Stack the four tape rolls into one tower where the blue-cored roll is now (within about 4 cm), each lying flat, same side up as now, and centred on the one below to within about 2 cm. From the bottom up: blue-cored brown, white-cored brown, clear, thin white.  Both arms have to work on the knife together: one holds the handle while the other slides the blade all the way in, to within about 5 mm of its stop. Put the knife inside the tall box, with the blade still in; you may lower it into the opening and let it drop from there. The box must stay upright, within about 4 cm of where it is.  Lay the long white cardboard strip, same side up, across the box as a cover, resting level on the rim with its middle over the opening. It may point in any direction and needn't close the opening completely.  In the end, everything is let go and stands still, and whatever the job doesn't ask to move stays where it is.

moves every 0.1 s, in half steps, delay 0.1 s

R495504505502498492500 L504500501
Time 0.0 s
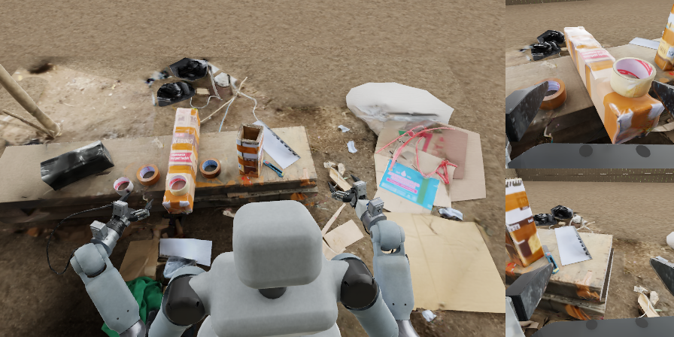C556 R586743401469530590594497534102e611751248 L388744384528527592596501471101e417761247

R488508508503496484500 L508502500498500498500
R479514512503492476500e558456508 L510504500499500496500
R474518515504488470500e572444515 L510504500499500494500e492486482
R472524515503484466500 L512502501497500493500e489482477
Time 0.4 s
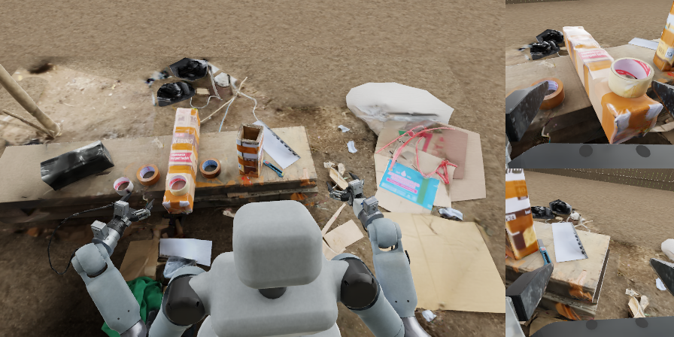C556 R583744404470532590590480538102e618746250 L389744384528526592596498472101e417760247

R474526515503486466500 L513508499495502497500
R476522517503486466500 L516506499497500493500
R472522517503482468500e559448539 L518504500498500491500
R476518517505482468495e558444543 L520504500498500491500e490480478
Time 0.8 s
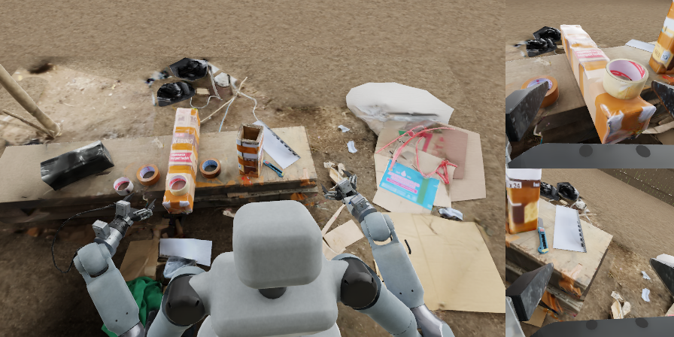C556 R578748407469537588578457546102e630737257 L392745384529527592596493471101e416758244

R479524514503482466495 L518502502498500491500e483474474
R479522514503480468492 L521512498495502493500
R479520514503480468494 L520508500495502493500
R479520514503480468493 L518506500496500491500e488480481
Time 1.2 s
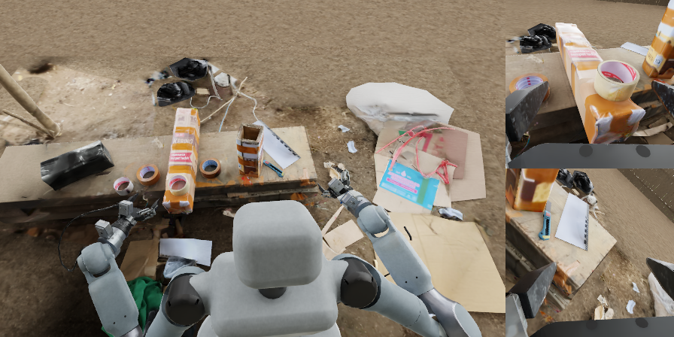C556 R575752411467542584558438554094e640726267 L396746384531527591595487471101e414755241

R477518513502478470495 L518504500496500491500e483472476
R481518514500476469493 L521510498495502493500
R481518514500476469495 L520508500496502491500
R482518517502476470493 L518506500496500491500e486474481
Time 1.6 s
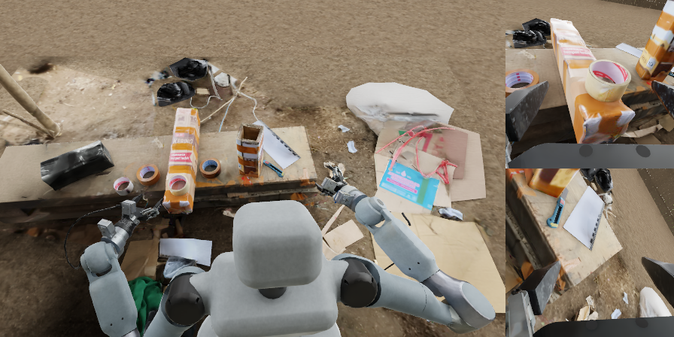C556 R570755414463549579533427560087e646714278 L399746384533527590594480471101e412752238

R481520514500476471495 L518504502496500491500e481466475
R483518513500476471493 L521510498493502492496
R483516513500474471495 L521508498496500491500
R485518513500474471493 L520506500498500489493e486472481
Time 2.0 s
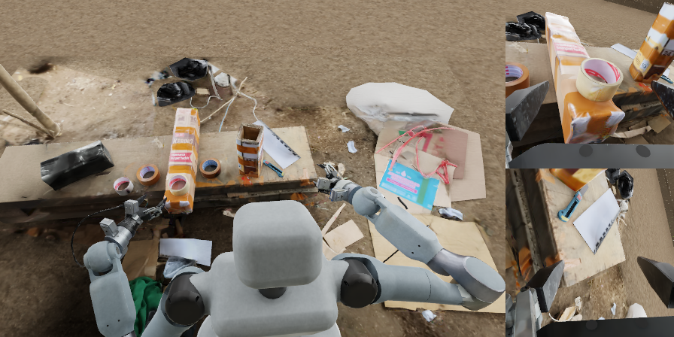C556 R566758417460556572505423563079e650699292 L403747384535528590592473472098e410748235

R486518516500474469495 L520504500496500489495e476460477
R486518516498474471493 L519514498493502492493
R485518513498474473495 L521510498496502491495
R487520514500474473493 L520508500496500489493e484472486
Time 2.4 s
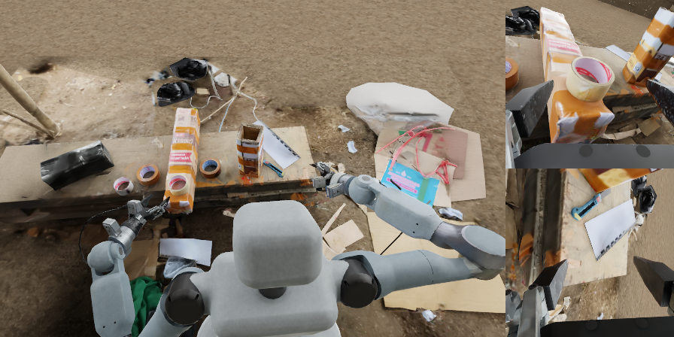C556 R562761420459565564477425562071e648681307 L406748384537527589590465473091e408744233

R485518513500472473495 L520504500496500489495e477460483
R486516516498472473493 L521510498494502491494
R486514516498474473495 L519508498494500491500
R486514516500472473493 L518506500496500491493e482468490
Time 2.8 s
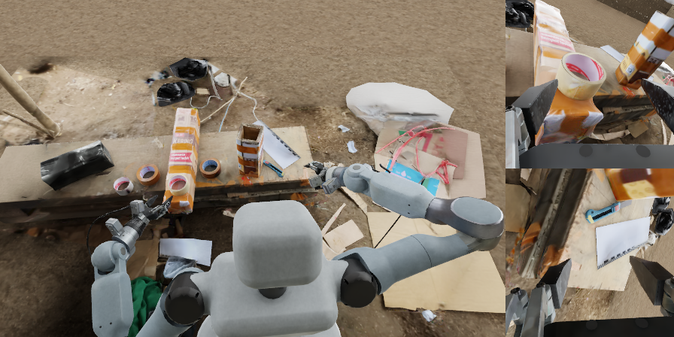C556 R559764423461574555451432555064e641668321 L410749384539527588587458474084e405739231

R485516515500470473495 L520502500498500489495e474456488
R486516517499472475493 L521512498494502491493
R485514515499472475500 L521510498494502489500
R485514515499472475495 L518506500496500489494e478464495
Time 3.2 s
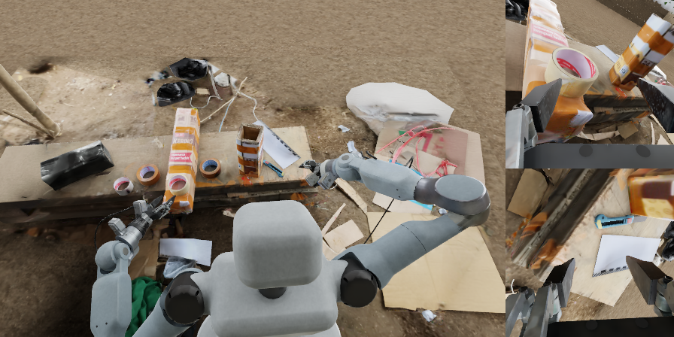C556 R555767426464581547428444542056e632659333 L414749384541525588583450475076e402734230

R482514517499470477500 L518504500496500489500e473452494
R484516517499470477500 L521514496493502492494
R486516517499470475500 L519510498494500491495
R482514517499470477500 L520506500496500489493e482468500
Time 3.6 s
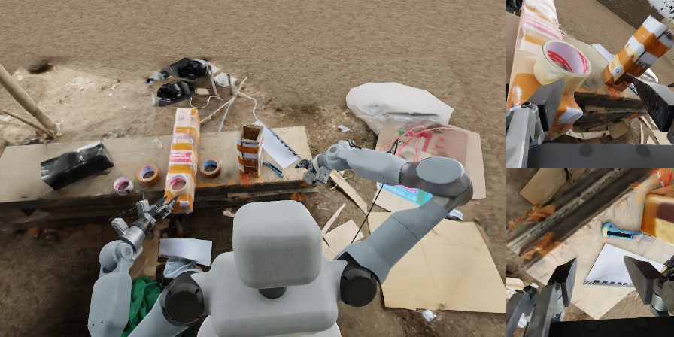C556 R551770428469587538412458524054e622654343 L417750385543525587579443477069e399728229

R482514517498470479500 L520504500496502489495e475460501
R484514519500468480500 L519512498494502491494
R482514519500468480500 L516508499496500491500
R480514518500468482500 L518506500496500489494e487478503
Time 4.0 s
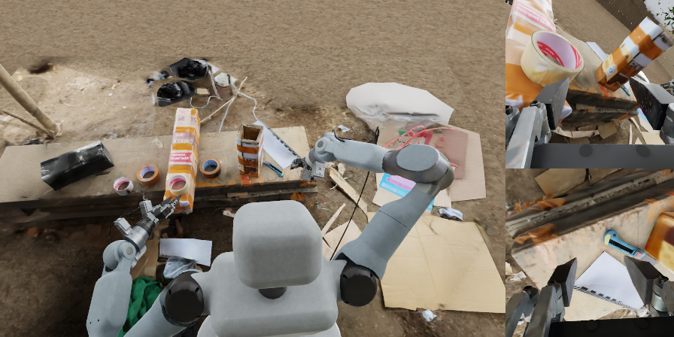C556 R547773432475592531404473502054e611651352 L421751385545523586575437478062e396724230

R478514518500468482500 L518504500496500489495e483474504
R479516520499468484500 L519510498494502491494
R477516520499466485500 L519506498494500489500
R479516520501466486500 L516506499496500491494
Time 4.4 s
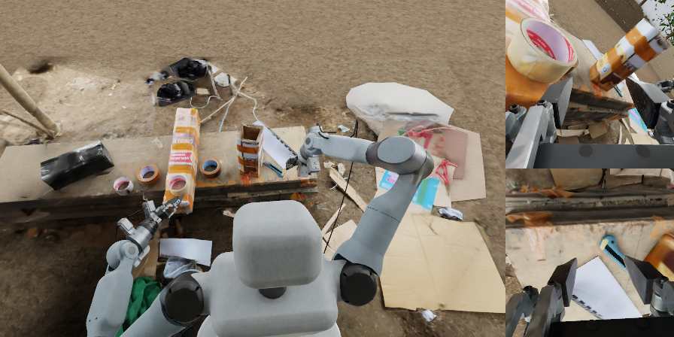C556 R543776435480595525404485478054e601652359 L424751385547522586569430481055e394721230

R477516520501466486500 L518504500496502491500e489484506
R476516517499466487500e435498529 L516504499496500489494e486480507
R475516519499466487500e427494527 L515508499496500491500
R483518523501466486500 L513508499497500493500
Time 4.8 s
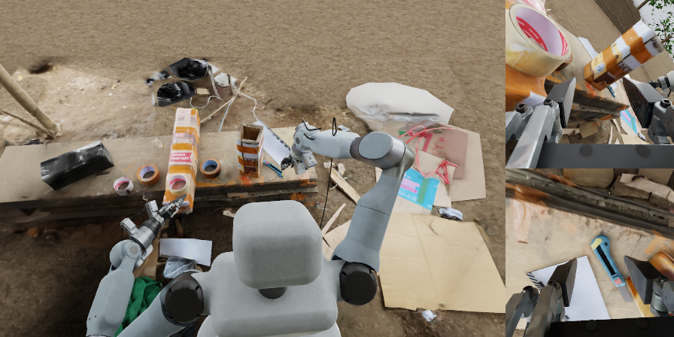C556 R537779438483597520412494453054e591653364 L427752385548521585564425482049e393720231

R483518521500468490500 L510504500499500496500
R487512512499480496500e454500513 L506500501
R487508512500484498500e451494508 L504500501e491486504
R497508514501482494500 L504500501498500498500e491484504
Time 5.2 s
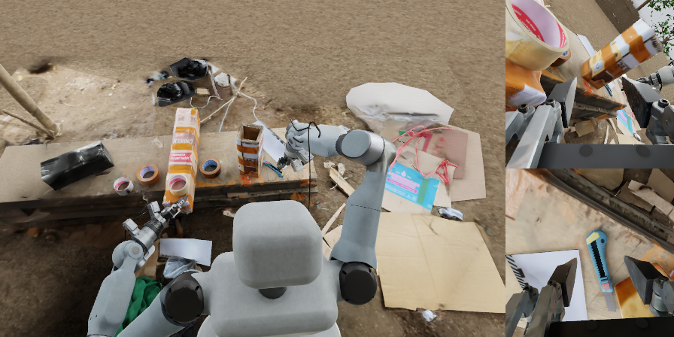C556 R533782441484597517422498437054e581654368 L429752385548520585562424482048e392719231

R495508513499486496500 L506502499
R492510509499488496500
R497506505500492498500e474500505 L502500498500500498500
R495506505500492498500e473498502 L504502499499500496500
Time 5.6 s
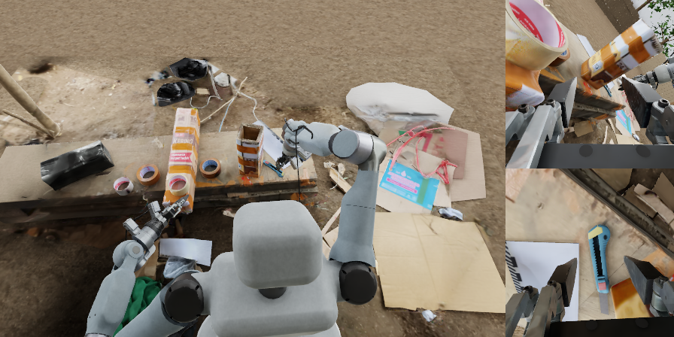C556 R531783442484598515428499430054e576655369 L429752385549520585562423483048e391718232

R498506510501488496500 L504502499
R492506510500488498500 L504502501
R497506505
hold
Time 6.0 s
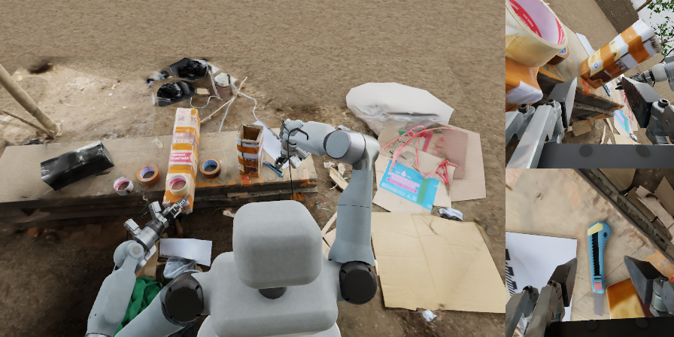C556 R530784444485598514433501425054e572655370 L430753385549520585560422484048e391718232

hold
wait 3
R505514495
R511528488
R516544483
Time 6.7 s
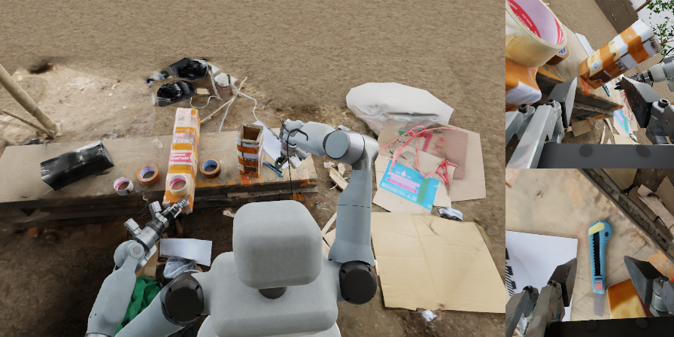C556 R531787443485598515434501425054e572657371 L430753385549520585560422483048e391718232

R512552484498498500500
R506550491
R503542497
R500522502500500500460
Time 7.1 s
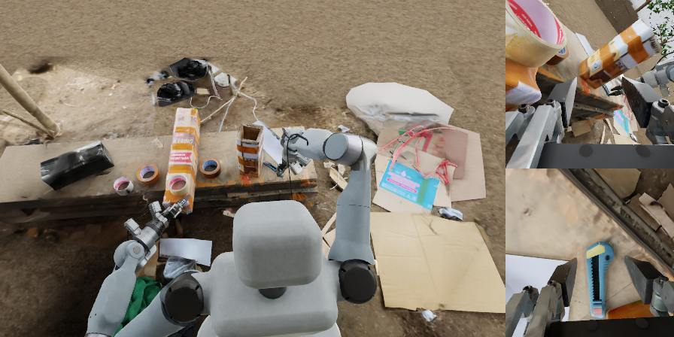C556 R532796441485598513434500425054e573661372 L430753385549520585560422483048e391718232

R500506502500500500460
R500498502500500500460
R500500500500500500468
R500500500500500500468
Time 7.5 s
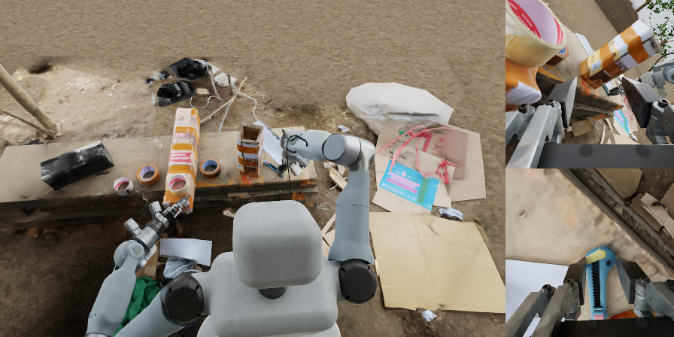C556 R532797441485598513434500424033e573662373 L430753385549520585560422483048e391718232

R500500500500500500468
R503488503
R505478505
R510458512
R512446513
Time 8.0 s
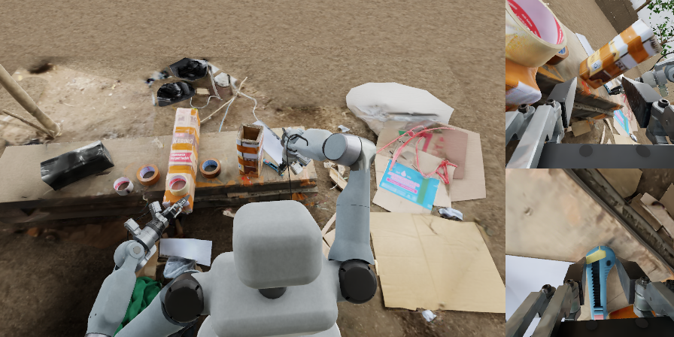C556 R533793442485598513435500424033e573660372 L430752385549520585560422483048e391718232

R511452517
R508464512
R505482505
R503492503
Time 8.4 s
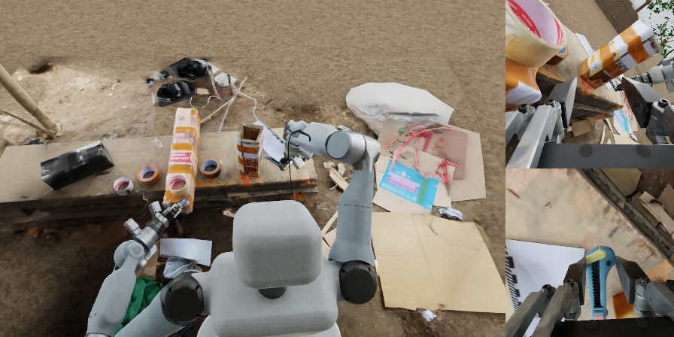C556 R534786444485598513435500424033e574657371 L430752385549520585560422483048e391718232

hold
hold
R502486498500506500490 L504500501498500498500
R502474498500510500490 L508500502497500495500
R498474502502522502490 L514500503497500495500
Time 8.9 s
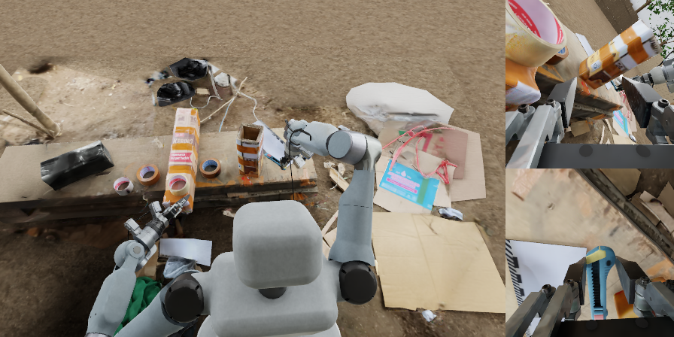C556 R535784444486598514432500427033e575655370 L431752385549520585559421484048e391718232

R494480501501532504490 L516502501497500495500
R497484495499534506490 L518500502497500493500
R495484497499534506490e496482491 L520500504498500491500
R497484497499536506490e492480490 L521500507498500491500
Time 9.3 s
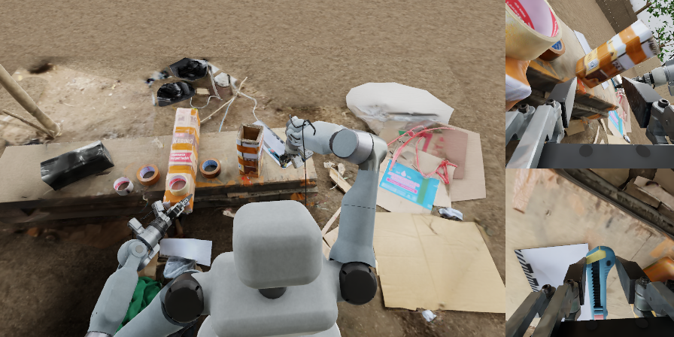C556 R534780444485597517415496447033e576652368 L434752386550519585555418486048e390718233

R498484498499536506490 L521500507496500491500
R501486496499536506490 L522498505496500491500
R500486498498536508490 L523498505496500491500
R499486496498536508490 L523500505496500491495
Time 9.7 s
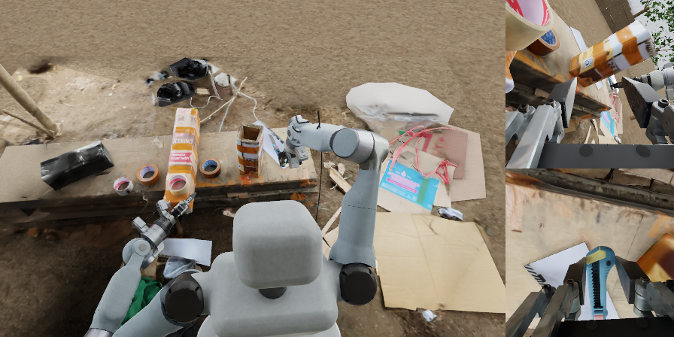C556 R534777444485597520404491473033e576649366 L438752387551518584549414489048e389719235

R500486498498536508490 L523500505496500491495
R499486496498536510490e534500493 L522500505494498491495
R499488496498536510490e542504493 L522500505496500491500
R489488494498534512490 L523498505496500489500
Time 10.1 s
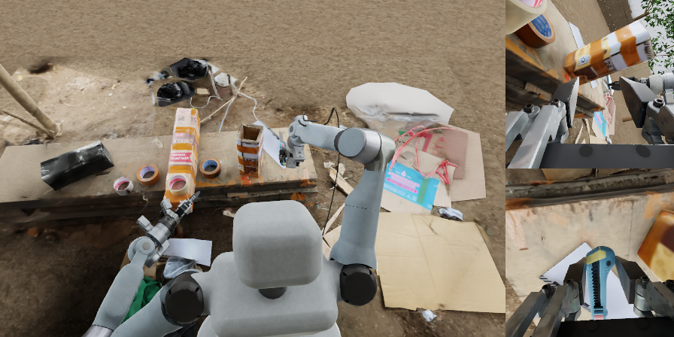C556 R535775444485596523401484501033e579647365 L443752388551518584543410493042e388719237

R487488493498534512490 L522500505494498489500
R495486497499536512490 L523500505496500491500
R495488495499534514490e539502490 L523498505496500491500
R493488492497534514490e543506491 L523500505494500489494
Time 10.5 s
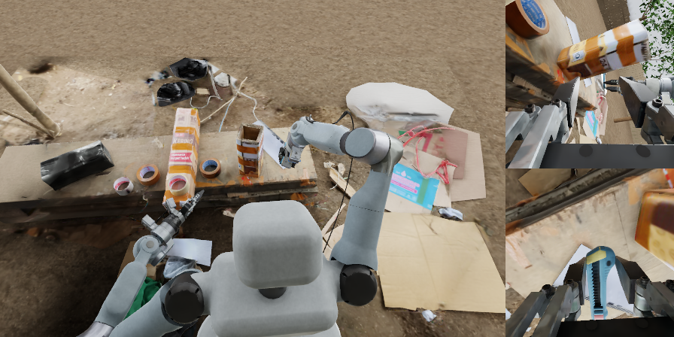C556 R534772443483595526407476527033e585647363 L447752390552517584536407497042e387720240

R490488492497534516490 L523498505494500489494
R488488491499534516490 L522500505496498489494
R493488492499534516490 L523498505496498489500
R493488492497532516490 L524500503494500489500
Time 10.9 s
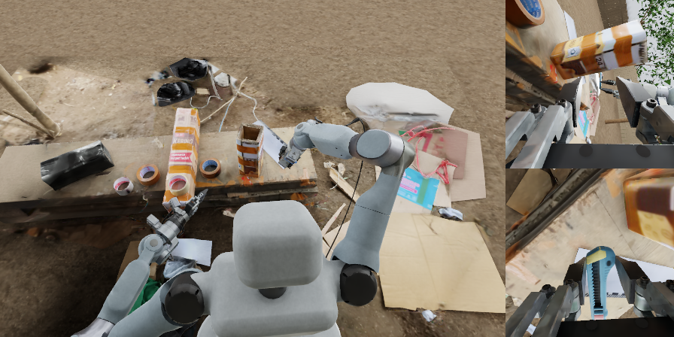C556 R533770442479593530421466551033e591647361 L452752391552516584528404501035e386721242

R493488492497534516490 L523498505494500489500
R491488494499534516490 L521500507494500489500
R490488492498532518490 L523500505496500489500
R490488492498532518490 L522500505496498489494
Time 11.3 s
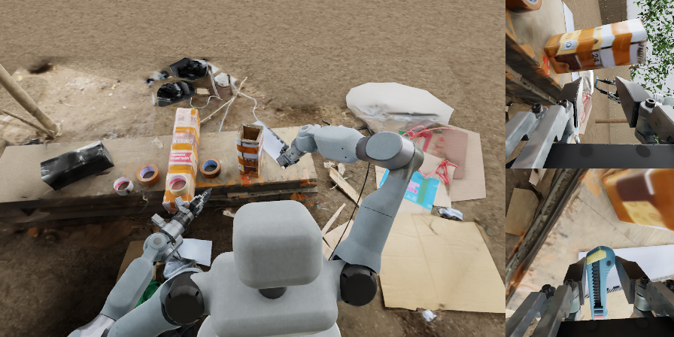C556 R533769441476591534441459569033e597648359 L456752392553514584520402504035e385723245

R491488494500532518490 L524500503495498487494
R490488492500532518490 L523498505495500487494
R491488492498532520490 L523500505494500489500
R490488492498532520490 L521500507494498489500
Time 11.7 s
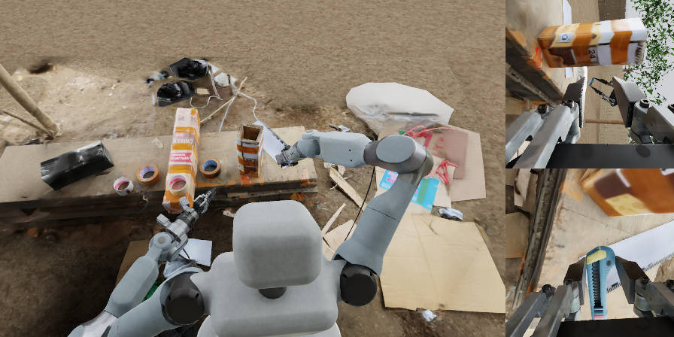C556 R532767440473588540467453582033e604649356 L461752393553513584510401509027e385725248

R491488492498532520490 L523498505495498487500
R488490489498530520490e539526490 L522498505495498487500
R490490492498532520490e539528490 L522500505494498489500
R488492489497532522490 L523500505496498489494
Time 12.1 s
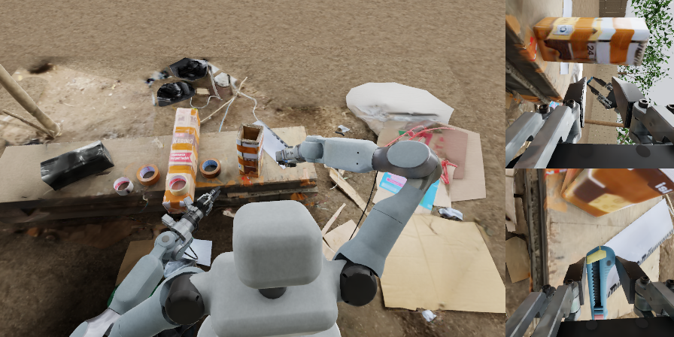C556 R532764439472584546495451587033e611653354 L465752394553512584502401513027e386729250

R488490489500530520490 L523498505497500487494
R490492490498530520490 L522498505495500487494
R488490489497530522490 L521500507495498487500
R490490490497530522490e512504492 L522500505495498487500
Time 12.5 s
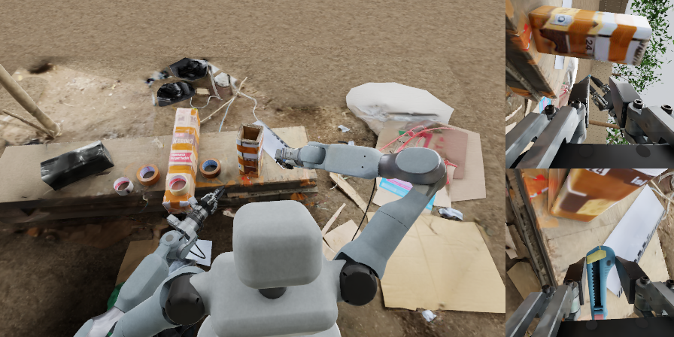C556 R530763438471580552524453585033e616658352 L470752395554510584492402517020e387733252

R490492488497530522490e505498495 L523500505495498487500
R493490492500528520490 L521498507495498487500
R492490490499528522490 L523498505495498487500
R488490489497530524490 L521498507496498489500
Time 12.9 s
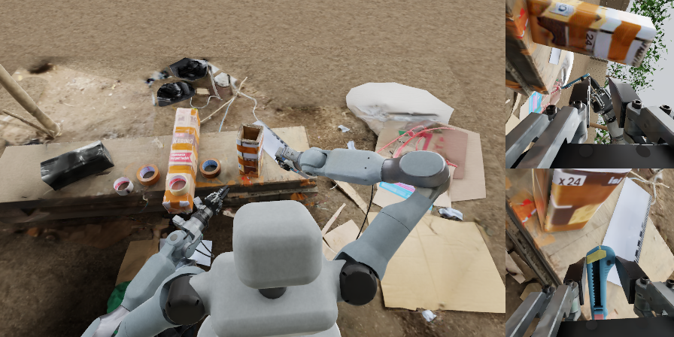C556 R530761436471576558550460577033e619660351 L474752396553509584483404521020e390739253

R488490489497530524490e502502500 L523498505494498489500e529538500
R488488491497528524490e500498500 L521500507495498487500e531540498
R492490490497528522490 L521496507497498487500
R491490492497528524490 L521500507496498489500
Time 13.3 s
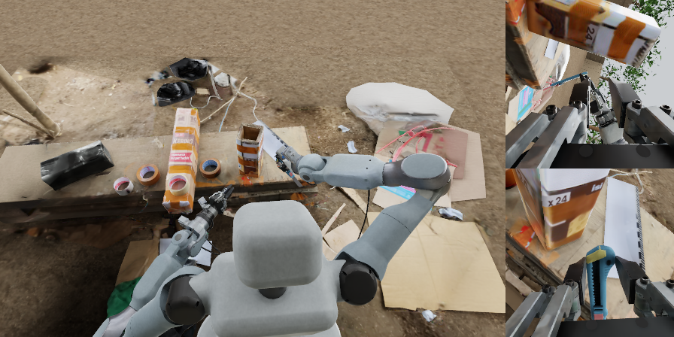C556 R528759435472572563572473563033e621663350 L478752397553508585475406524020e395745253

R490492490497526524490 L521500507495498487500
R491490492497528526490 L521502507495498487500
R490490490497528526490 L521502508494498489500e539538500
R490488492497528526490 L521502508494498489500e543540499
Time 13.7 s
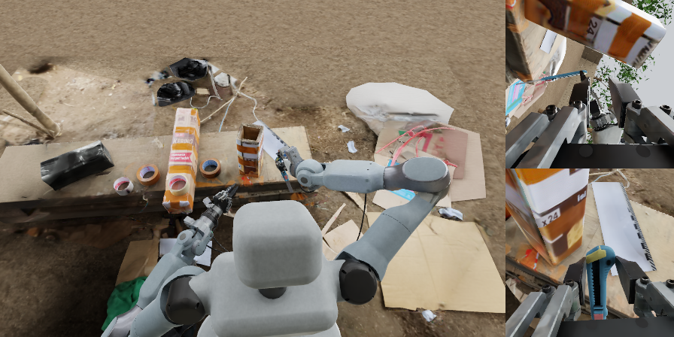C556 R527758433473569567588489546033e622667351 L483752398553507585467410528020e400751255

R488488489495526525490 L518498510496498489500
R490488492497526526490 L518502510496498489500
R491488492496526528490 L518502510496498489500
R490492490494526527490 L518502510494498489500e540532502
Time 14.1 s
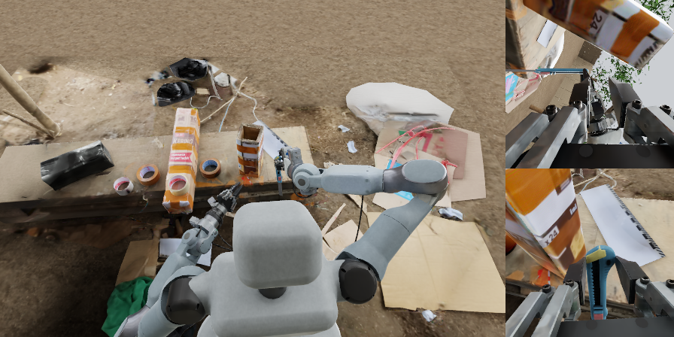C556 R526756432474566570596508527033e623671351 L487752400552505585459414530020e406757255

R491488492496526528490 L520502510494498489500e547534502
R490488492496524528490 L518500512496498489500
R492490490494524529490 L518502512496498491500
R490488490494524529490 L516502514496498491500
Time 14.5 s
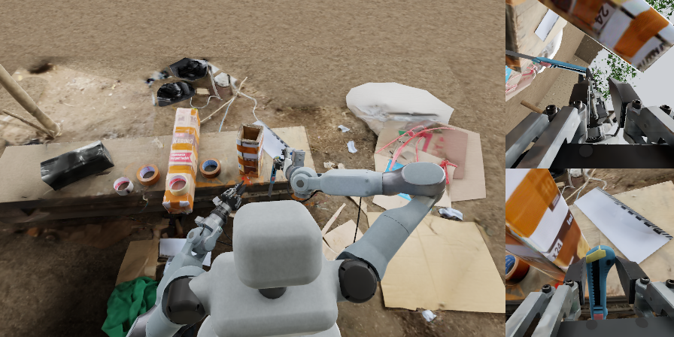C556 R524753431475564573595529508033e624675352 L491752402551505586453418533020e414762257

R491486492496524530490 L517502514496498491500e546528504
R490486492496524530490 L515504515496498491500e553530503
R492490490494522529490 L513500517496498489500
R490488490494520529490 L508502520497498493500
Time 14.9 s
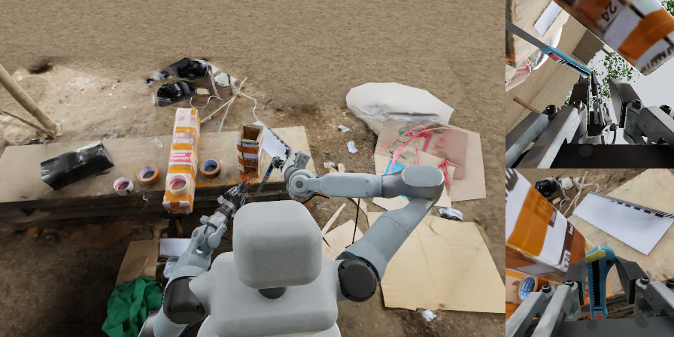C556 R523751429475561575587549489033e625679352 L494752405551504586447423535020e421767258

R490486492495522532490 L510504521499498496500
R488484491495522532490 L510504521e534518511
R490488492496518528490e511550494 L508504518e537518510
R493488494498510520490e512550492 L503500513
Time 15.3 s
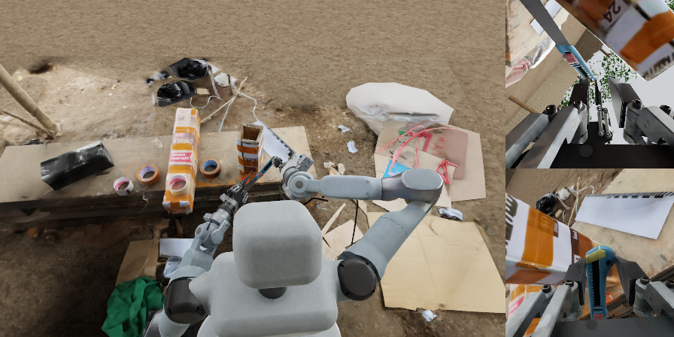C556 R521748428474558577572565475033e626685352 L497753408550504586445424535020e425770261

R493494492495512522490 L501500513
R493488494497516524490 L503502513
R491490494498510518490 L504502511
R491492494499506516490e506538493 L506502509e521510507
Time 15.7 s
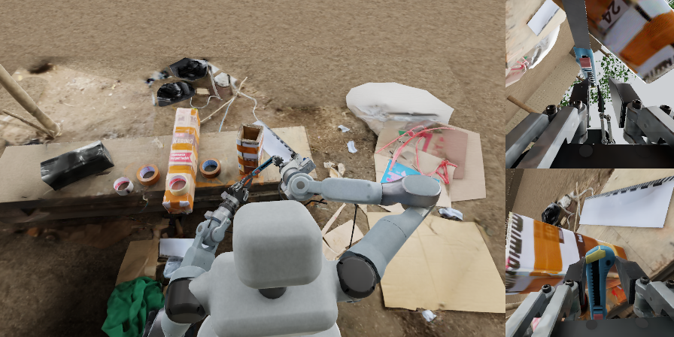C556 R520747427473557578559574467033e627692350 L497753411550503586445424535020e428771263

R495490495499508516490e506550491 L506502511e523510507
R497496495498506510490 L502500509
R497496497 L499500504
hold
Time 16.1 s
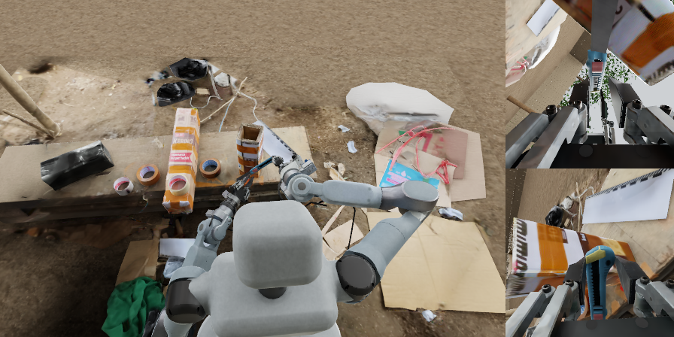C556 R520746427472555578553577464033e628698350 L498753412550503586445424535020e430773264

hold
hold
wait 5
L504500511
L508502518502502500500
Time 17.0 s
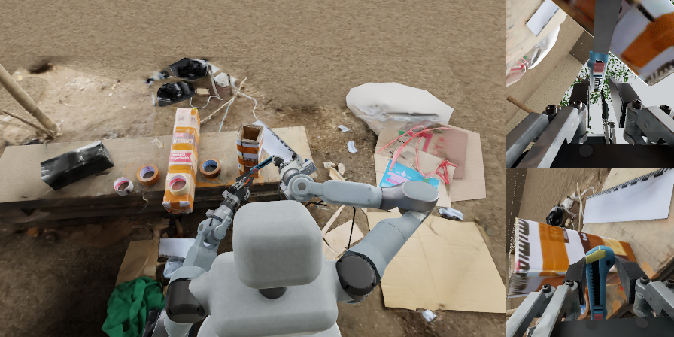C556 R520746427472555579553577465033e628698350 L498753413550503586445424535020e430773265

L510502519
L506502511
L506500509
L508500512500502500500
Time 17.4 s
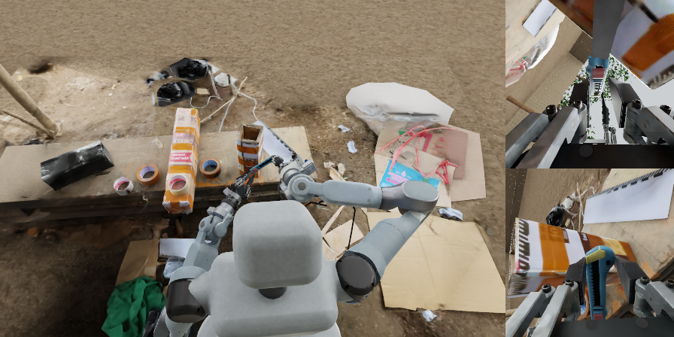C556 R520746427472555579553577465033e628698350 L499753416551502586446423534020e431774268

L508502512
L508500512
L508500510
L505500505500502500480
